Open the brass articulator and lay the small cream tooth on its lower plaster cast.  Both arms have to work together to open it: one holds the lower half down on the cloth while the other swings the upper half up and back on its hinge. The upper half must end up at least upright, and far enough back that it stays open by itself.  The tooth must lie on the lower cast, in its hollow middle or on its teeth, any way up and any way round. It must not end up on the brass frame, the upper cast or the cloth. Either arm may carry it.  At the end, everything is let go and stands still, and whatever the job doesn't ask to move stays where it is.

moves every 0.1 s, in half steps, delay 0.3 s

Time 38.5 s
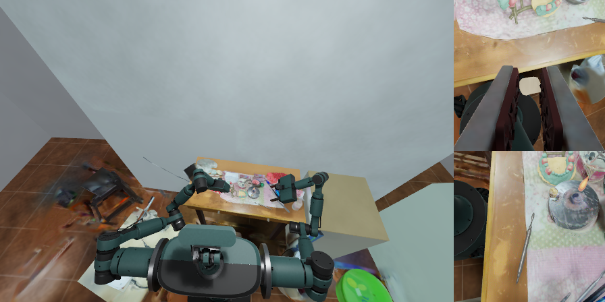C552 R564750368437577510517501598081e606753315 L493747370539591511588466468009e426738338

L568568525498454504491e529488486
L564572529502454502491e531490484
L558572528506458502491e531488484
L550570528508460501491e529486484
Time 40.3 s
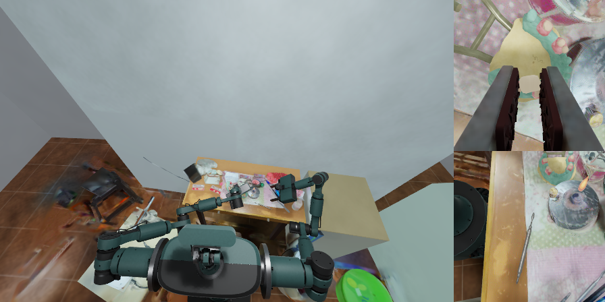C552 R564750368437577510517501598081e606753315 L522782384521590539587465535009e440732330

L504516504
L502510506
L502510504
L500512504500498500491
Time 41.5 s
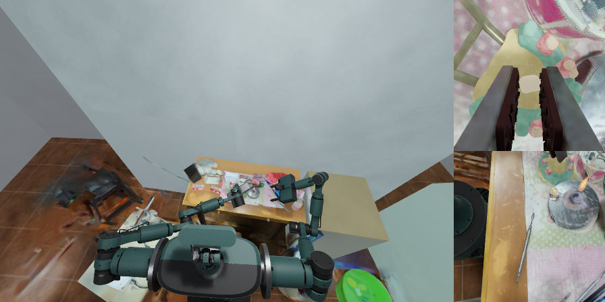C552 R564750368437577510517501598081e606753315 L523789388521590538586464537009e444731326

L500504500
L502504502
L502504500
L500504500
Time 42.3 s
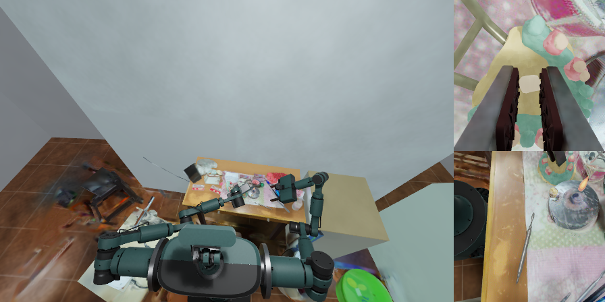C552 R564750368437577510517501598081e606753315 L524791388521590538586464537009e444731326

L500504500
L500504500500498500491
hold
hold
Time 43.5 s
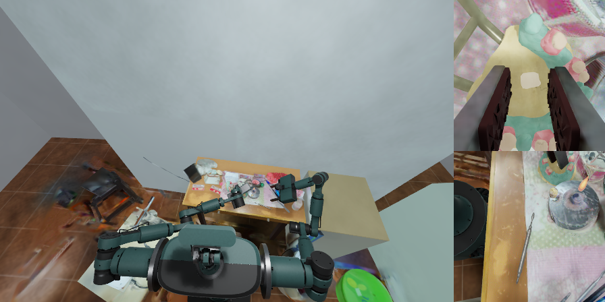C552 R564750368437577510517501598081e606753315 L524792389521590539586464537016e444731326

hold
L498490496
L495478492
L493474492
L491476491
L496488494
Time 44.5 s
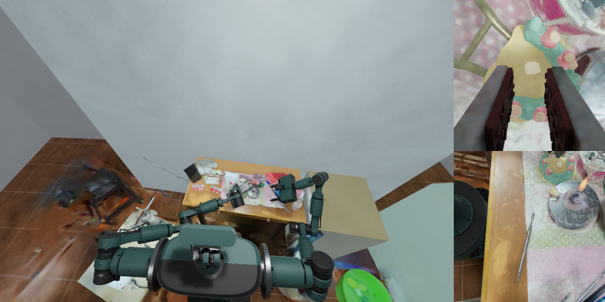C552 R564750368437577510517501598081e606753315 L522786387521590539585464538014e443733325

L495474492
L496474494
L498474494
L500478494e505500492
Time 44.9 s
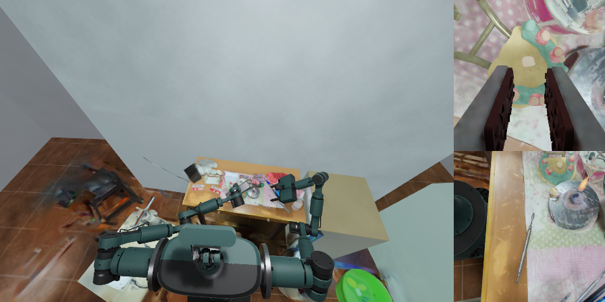C552 R564750368437577510517501598081e606753315 L522780385521590539585464538014e443734325

L500490496e505502492
hold
hold
hold
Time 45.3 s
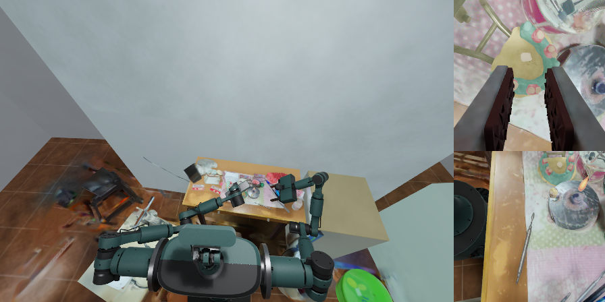C552 R564750368437577510517501598081e606753315 L521776384521590539585464537014e444734325

hold
hold
hold
hold
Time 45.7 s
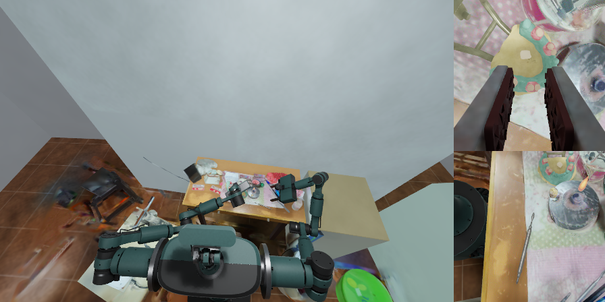C552 R564750368437577510517501598081e606753315 L521776384521590539585464537014e444734324

hold
hold
hold
hold
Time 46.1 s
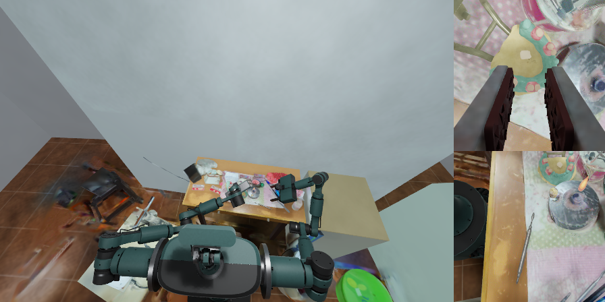C552 R564750368437577510517501598081e606753315 L521776384521590539585464537014e444734324

hold
hold
hold
hold
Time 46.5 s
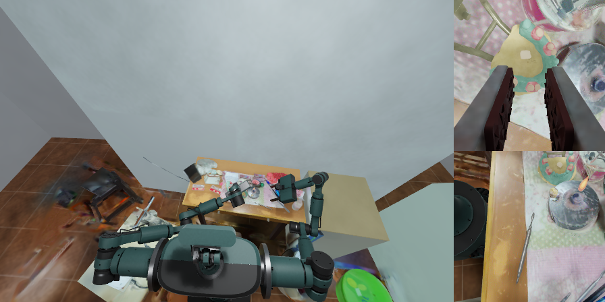C552 R564750368437577510517501598081e606753315 L521776384521590539585464537014e444734324

done
